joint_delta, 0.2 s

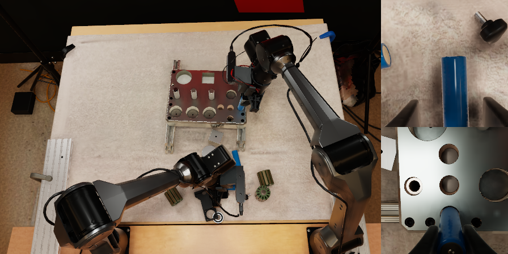R joints 22 113 -99 77 -16 -72, 388 -90 115, -5 27 -96, 100 -6 -7, 18. L joints -58 97 -47 30 12 26, 158 -26 19, -1 -35 -94, -100 2 0, 45. Camera -40 9 987, 37 6 -93, 0 -100 -7

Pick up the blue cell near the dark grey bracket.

R495504503497505499482 L501500508493505501501
